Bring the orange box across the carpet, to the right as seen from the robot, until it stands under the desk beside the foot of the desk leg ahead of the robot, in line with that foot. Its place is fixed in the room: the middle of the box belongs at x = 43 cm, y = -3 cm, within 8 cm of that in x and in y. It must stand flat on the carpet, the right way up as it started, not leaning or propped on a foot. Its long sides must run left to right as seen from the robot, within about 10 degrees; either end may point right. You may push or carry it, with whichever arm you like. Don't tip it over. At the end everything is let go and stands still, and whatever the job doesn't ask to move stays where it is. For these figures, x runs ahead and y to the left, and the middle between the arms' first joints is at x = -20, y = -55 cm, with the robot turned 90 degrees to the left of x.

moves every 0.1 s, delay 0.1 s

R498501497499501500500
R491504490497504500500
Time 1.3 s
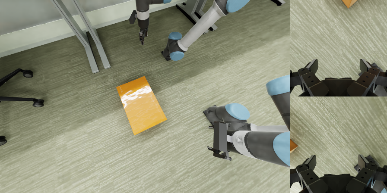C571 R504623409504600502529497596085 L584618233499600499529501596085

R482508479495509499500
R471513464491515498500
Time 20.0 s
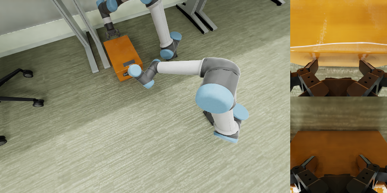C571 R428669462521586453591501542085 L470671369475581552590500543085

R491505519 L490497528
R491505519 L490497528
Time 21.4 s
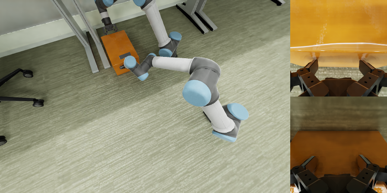C571 R419669480521586453591501542085 L461671388474580554590500543085

R495505510 L495498520
R495505509 L495498519
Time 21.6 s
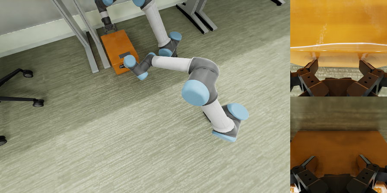C571 R418669482521586453591501542085 L460671390474580554590500543085

R496505509 L496498518
R496506508 L496497517
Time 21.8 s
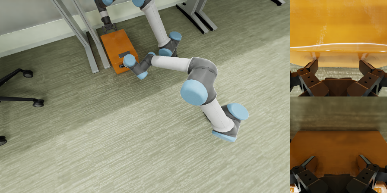C571 R417669484521586453591501542085 L460671391474580554590500543085

R497506507 L496497516501501500500
R497506506 L497497515
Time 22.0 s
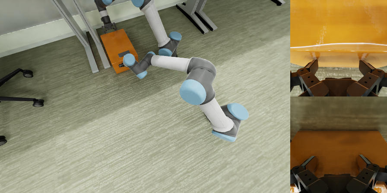C571 R417669485521586453591501542085 L459671393474580554590500543085

R497505505 L497498514
R498505504 L498498514
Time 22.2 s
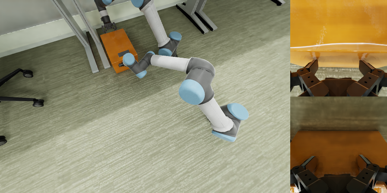C571 R416669486521586453591501542085 L458671394474580554590500543085

R498505503 L498497513
R499505503 L499497512
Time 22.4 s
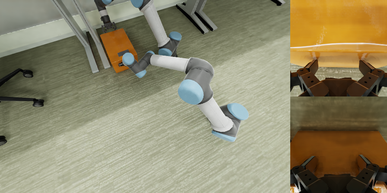C571 R415669487521586453591501542085 L458671395474580554590500543085

R499506502 L500497512
R499506501 L500498511
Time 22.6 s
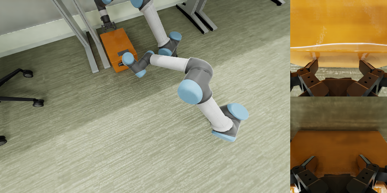C571 R415669488521586453591501542085 L457671396474580554590500543085

R499506501 L500498511
R500505500 L500498510
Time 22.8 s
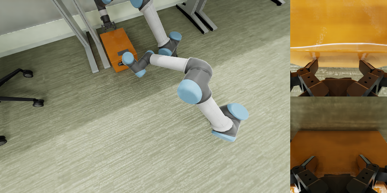C571 R415669489521586453591501542085 L457671396474580554590500543085

R500505500 L500497510
R500505500 L500497510
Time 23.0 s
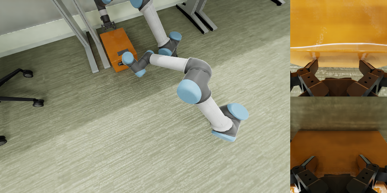C571 R415669489521586453591501542085 L457671397474580555590500543085

R500505500 L500497510
R500506500 L500498510
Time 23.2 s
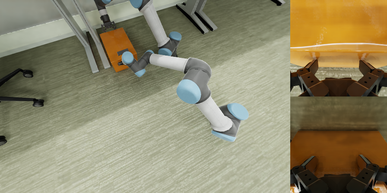C571 R414669490521586453591501542085 L457671397474580555590500543085

R500506500 L500498509501500501500
R500506499 L500498509
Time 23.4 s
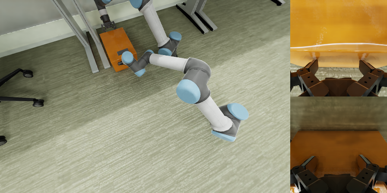C571 R414669490521586453591501542085 L456671398474580555590500543085

R500506499 L500497509
R500505500 L500497509
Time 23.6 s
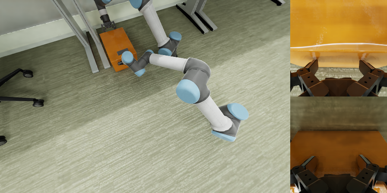C571 R414669491521586453591501542085 L456671398474580555590500543085

R500505499 L500497509
R501505498 L501497508
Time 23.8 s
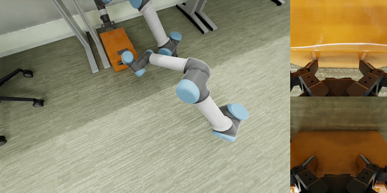C571 R414669491521586453591501542085 L456671399474580555590500543085

R501506497 L501497507
R501506497 L502497506
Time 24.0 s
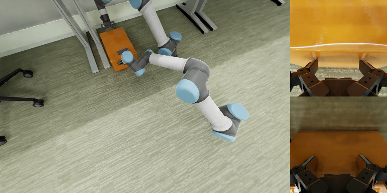C571 R414669491521586453591501542085 L456671399474580555590500543085

R501506496 L502497506
R502506496 L502498506
R502505496 L502498506
R502505496 L502497506
R502505496 L502497506
R499505501 L504497501
R497505506 L507497495
R494498512 L509490490
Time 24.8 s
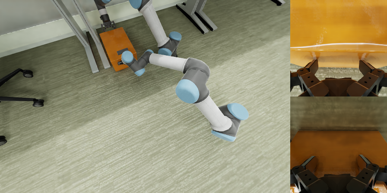C571 R413669492521586453591501542085 L456671399474579555590500543085

R492492516 L511483485
R491477518 L511468482
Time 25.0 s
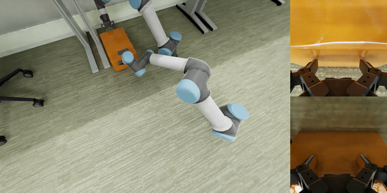C571 R413669493521585453591501542085 L457671398474579555590500543085

R491464519 L511455481
R492449517 L510440483
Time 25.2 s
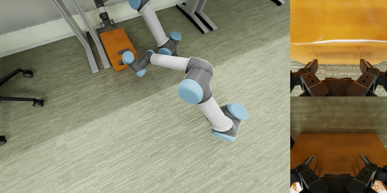C571 R412666495522585453591501542085 L458668396474579555590500543085

R493438515 L509429485
R496451510 L507441489
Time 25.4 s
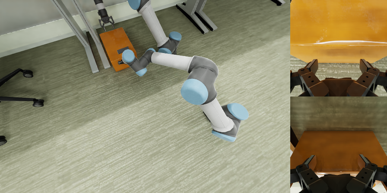C571 R410660497522585453591501542085 L459662394474579555590500543085

R498466506 L505457492
R499483503 L503473495
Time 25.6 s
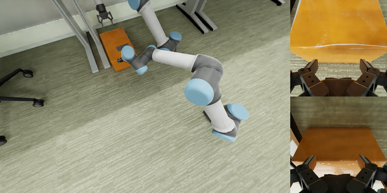C571 R410652499522585453591501542085 L460654393474579555590500543085

R500494502 L502484498
L501489499
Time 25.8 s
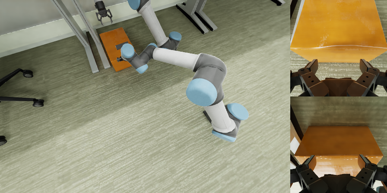C571 R410649499522585453591501542085 L460651392474579555590500543085

R500503501 L500493500
R500505500 L500496500
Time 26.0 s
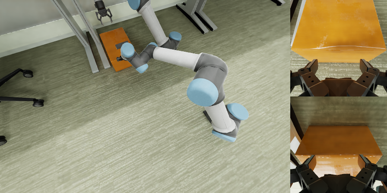C571 R410648499522585453591500542085 L461650392474579555590500543085

R500504500
R500503500
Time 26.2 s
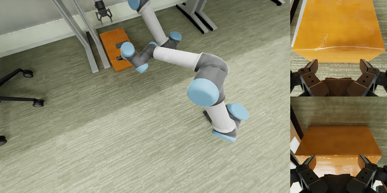C571 R410649499522585452591500542085 L461649392474579555590500543085

hold
L500502500
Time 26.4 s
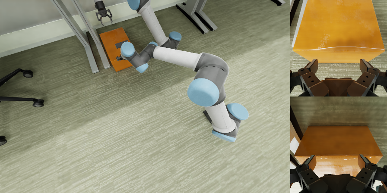C571 R410649499522585452591500542085 L461649392474579555590500543085

L500502500
L500502500
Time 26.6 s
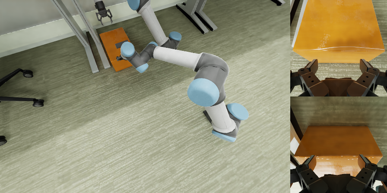C571 R410649500522585452591500542085 L461648392474579555590500543085

L500502500
L500503500
L500503500
L500503500
L500503500
L500503500
L500502500
hold
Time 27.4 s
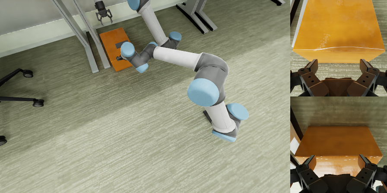C571 R409649500522585452591500542085 L461649392474579555590500543085

hold
hold
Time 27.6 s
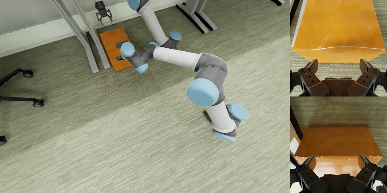C571 R410649500522585452591500542085 L461649392474579555590500543085

hold
hold
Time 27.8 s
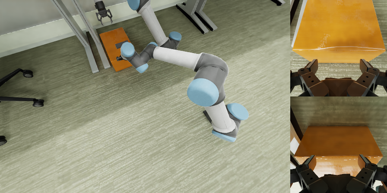C571 R410649500522585452591500542085 L461649392474579555590500543085

hold
hold
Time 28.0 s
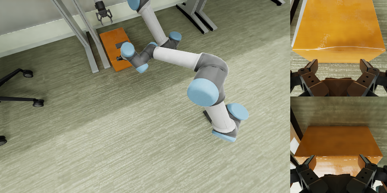C571 R410649499522585452591500542085 L461649392474579555590500543085

hold
hold
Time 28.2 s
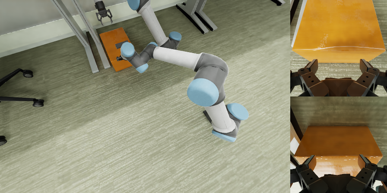C571 R410649499522585452591500542085 L461649392474579555590500543085

hold
hold
